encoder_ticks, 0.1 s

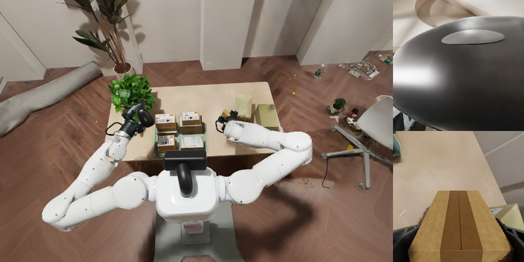R joints 9 -29 -38 -114 59 37 -26, 506 -228 155, 74 2 -67, 61 -45 65, 72. L joints 151 -21 -132 -130 -4 -7 10, 436 248 367, 90 -44 3, -17 -41 -89, 50. Camera -199 -46 1256, 49 1 -87, 0 -100 -2
2151,1715,1614,747,2725,2472,1751,72,3771,1806,544,569,2007,1969,2161,50

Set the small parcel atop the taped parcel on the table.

2242,1657,1573,775,2643,2574,2011,32,3771,1806,544,569,2007,1969,2161,5
